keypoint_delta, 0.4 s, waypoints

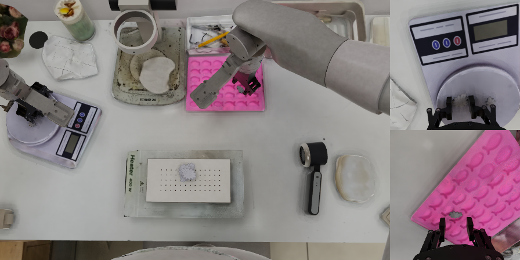R 87 833 322, 0 100 0, -66 0 75, 34. L -410 830 266, 0 100 0, -45 1 -89, 26. Camera 878, -3 97 24, 100 4 0

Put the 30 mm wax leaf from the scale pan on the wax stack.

R500500500497500504503500497 L511471493503500506497501495
